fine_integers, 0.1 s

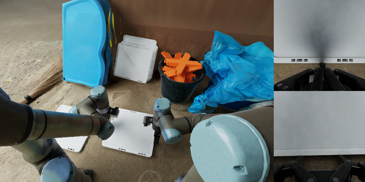R 282 -95 2, 0 -1 -100, 98 -17 0, 88. L 337 216 16, 0 1 -100, -98 18 0, 0. Camera -126 4 853, 67 4 -74, 6 -100 0
28161,-9503,214,24039,20174,-114,8760,33690,21627,1604,-20119,24102,79,13

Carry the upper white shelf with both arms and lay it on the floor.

28185,-9697,399,24043,20199,40,8760,33750,21718,1757,-20175,24145,-32,0
